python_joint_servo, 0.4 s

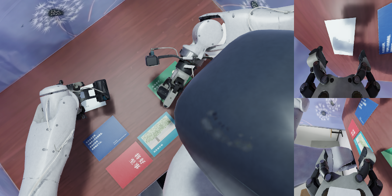R joints -43 -33 15 -101 31 -22 50, 250 -42 154, -24 92 -30, 31 -22 -92, 102. L joints 27 -55 -12 -82 81 -57 -31, 454 156 50, 15 -16 -97, -87 44 -21, 102. Camera 171 98 1064, 13 -12 -98, -67 -74 0
right.servo_j([-0.751, -0.575, 0.264, -1.758, 0.541, -0.384, 0.880])
right.gripper.move(0.102)
left.servo_j([0.469, -0.953, -0.212, -1.432, 1.419, -1.000, -0.535])
left.gripper.move(0.102)

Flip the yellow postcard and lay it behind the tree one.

right.servo_j([-0.848, -0.524, 0.266, -1.748, 0.682, -0.470, 0.817])
left.servo_j([0.290, -1.093, 0.004, -1.255, 1.101, -1.000, -0.696])
left.gripper.move(0.103)
